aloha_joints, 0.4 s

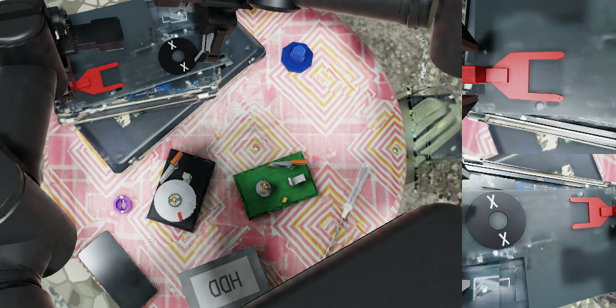R joints -67 -23 88 -61 -34 33 39, 548 -74 100, 12 42 -90, 97 -26 1, 98. L joints -68 7 -91 -26 -12 13 -66, 581 189 86, 3 14 -99, -99 17 0, 49. Camera 153 42 910, 19 -9 -98, -44 -90 0
[-1.192, 0.129, -1.581, -0.454, -0.208, 0.229, -1.155, 0.46, -1.163, -0.404, 1.528, -1.071, -0.598, 0.583, 0.681, 0.92]

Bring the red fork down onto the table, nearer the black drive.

[-1.190, 0.117, -1.584, -0.425, -0.206, 0.208, -1.154, 0.09, -1.163, -0.404, 1.528, -1.071, -0.598, 0.583, 0.681, 0.92]
